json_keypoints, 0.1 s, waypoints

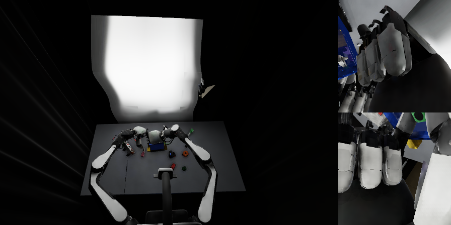R 524 51 115, 1 2 -100, 12 -99 -2, 15, tips 32 94 73, 33 53 78, 25 75 10, 40 75 -2, 55 74 -17. L 536 151 69, -42 -69 -59, 90 -41 -16, 89, tips 27 -133 72, 31 -17 78, 16 -73 11, 30 -72 -4, 44 -72 -18. Camera -43 -9 1192, 62 -3 -79, -2 -100 3
{"right": {"points": [523.5, 48.0, 235.2, 522.1, 67.8, 115.6, 526.3, 33.5, 114.8], "thumb": [31.8, 94.0, 72.8], "index": [32.8, 53.3, 78.2], "middle": [24.9, 74.9, 9.9], "ring": [40.0, 74.7, -1.7], "little": [55.1, 74.2, -17.3]}, "left": {"points": [586.7, 234.3, 139.2, 585.6, 128.8, 60.2, 487.2, 173.6, 77.4], "thumb": [27.3, -133.2, 72.2], "index": [30.7, -16.6, 77.8], "middle": [16.2, -72.8, 11.0], "ring": [30.4, -72.4, -3.6], "little": [43.8, -71.8, -17.8]}}

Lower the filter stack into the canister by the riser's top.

{"right": {"points": [523.4, 47.8, 235.5, 521.2, 72.7, 116.0, 526.7, 28.0, 115.1], "thumb": [31.7, 95.2, 73.1], "index": [32.8, 53.1, 78.3]}, "left": {"points": [585.5, 235.3, 138.7, 588.0, 127.7, 60.4, 484.4, 174.6, 77.1], "thumb": [27.5, -132.8, 72.3], "index": [30.8, -17.1, 77.7]}}
